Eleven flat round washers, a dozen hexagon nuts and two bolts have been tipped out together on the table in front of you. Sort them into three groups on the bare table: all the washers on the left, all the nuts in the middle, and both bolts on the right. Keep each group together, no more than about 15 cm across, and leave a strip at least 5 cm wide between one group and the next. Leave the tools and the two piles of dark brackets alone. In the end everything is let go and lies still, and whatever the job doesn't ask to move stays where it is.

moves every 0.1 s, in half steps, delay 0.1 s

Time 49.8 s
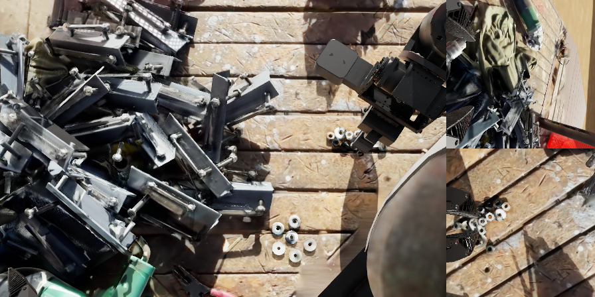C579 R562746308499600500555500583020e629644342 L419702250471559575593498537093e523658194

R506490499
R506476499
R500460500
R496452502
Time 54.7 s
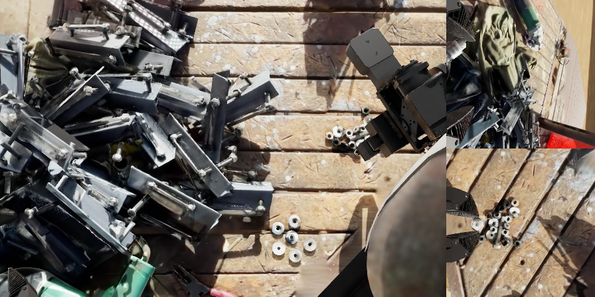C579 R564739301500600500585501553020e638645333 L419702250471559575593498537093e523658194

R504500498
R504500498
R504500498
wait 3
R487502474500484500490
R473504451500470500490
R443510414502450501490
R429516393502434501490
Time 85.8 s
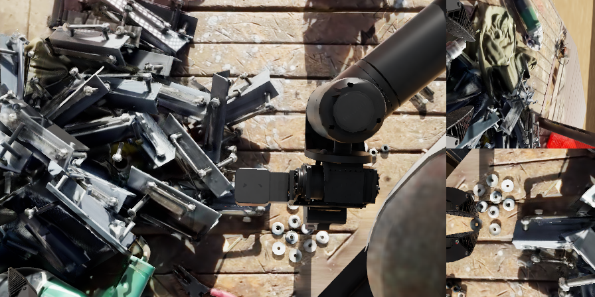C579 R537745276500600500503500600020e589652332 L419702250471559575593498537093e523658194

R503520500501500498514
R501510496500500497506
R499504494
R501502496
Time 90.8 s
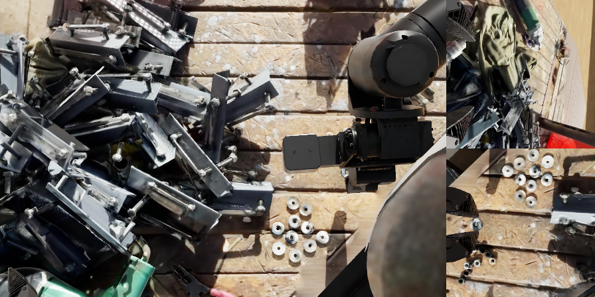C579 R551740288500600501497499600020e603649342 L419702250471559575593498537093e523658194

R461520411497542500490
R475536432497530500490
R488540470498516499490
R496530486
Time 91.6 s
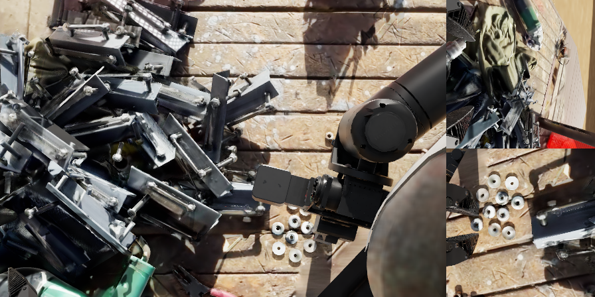C579 R543749272501600500525500597027e600657326 L419702250471559575593498537093e523658194

hold
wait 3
R500482500
R500462500
R500464526499506502500
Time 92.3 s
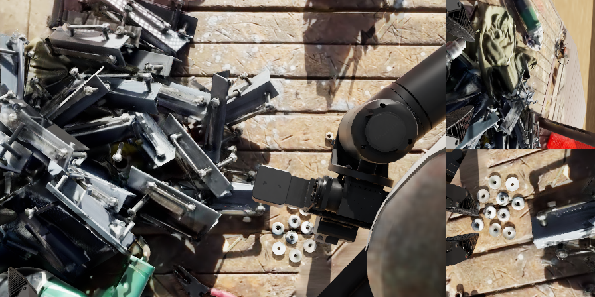C579 R543746272501600500525500597026e600656327 L419702250471559575593498537093e523658194

R502474555499510502500
R508464593502518501540
R509442611502522501540
R517428610502524501540
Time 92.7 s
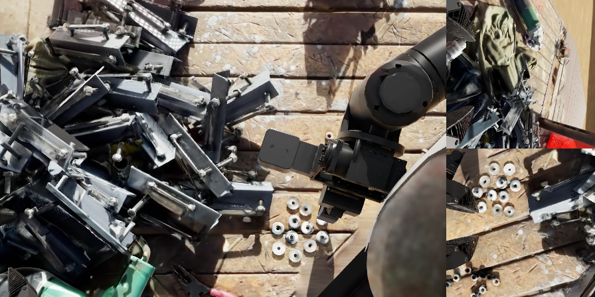C579 R545739284500600499533500594044e607653334 L419702250471559575593498537093e523658194

R522422601502526501540
R533416582500524500528
R543412572500524500518e564438561
R537426547500518503506e552442551
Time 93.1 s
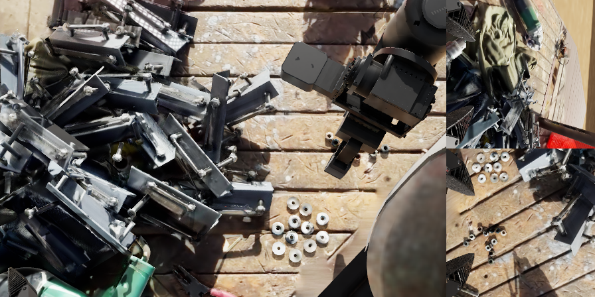C579 R551723302501600499550500587089e619645346 L419702250471559575593498537093e523658194

R530444533502512501500
R518472509
R505490507
hold
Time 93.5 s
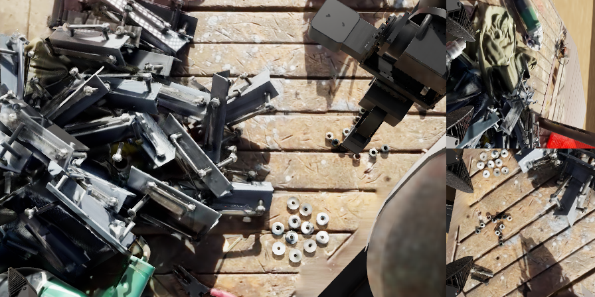C579 R555714307500600500556500583093e626637352 L419702250471559575593498537093e523658194

hold
hold
hold
hold
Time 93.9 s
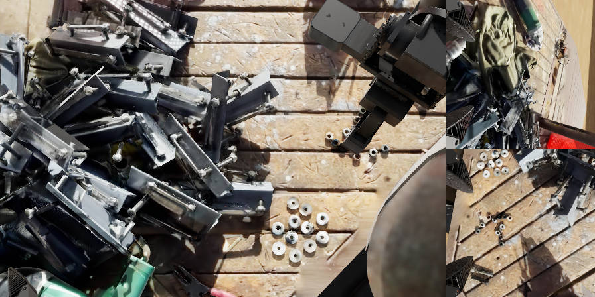C579 R555714307500600500556500583092e626637352 L419702250471559575593498537093e523658194

hold
hold
hold
hold
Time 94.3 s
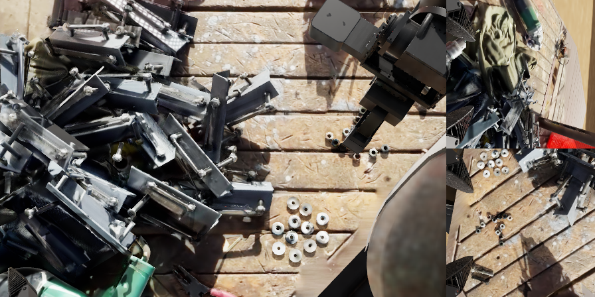C579 R555714308500600500556500583092e626637352 L419702250471559575593498537093e523658194

hold
hold
hold
hold
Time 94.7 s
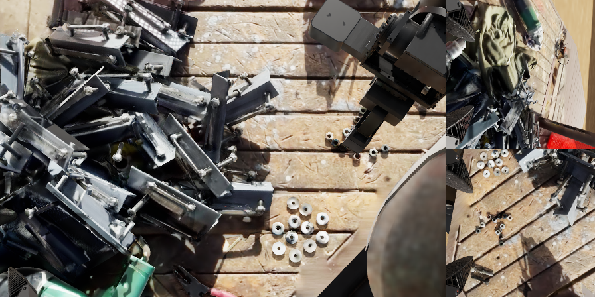C579 R555714308500600500556500583092e626637352 L419702250471559575593498537093e523658194

done
